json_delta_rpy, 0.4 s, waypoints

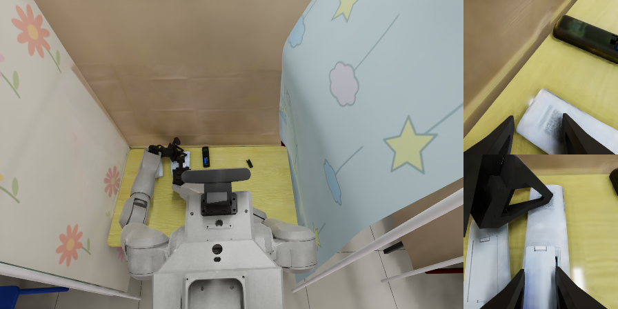R 593 252 34, 80 7 -60, 3 -100 -7, 27. L 711 263 22, 35 -70 -62, -86 -50 8, 42. Camera -174 -44 1372, 54 1 -84, -3 -100 -3

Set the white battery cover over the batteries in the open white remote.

{"right": {"position": {"x": 4.3, "y": -5.7, "z": 0.7}, "rotation": {"roll": -0.3, "pitch": 0.0, "yaw": -0.4}, "grip": 0.27}, "left": {"position": {"x": -3.8, "y": -0.3, "z": -3.2}, "rotation": {"roll": 0.7, "pitch": 1.0, "yaw": 0.2}, "grip": 0.45}}
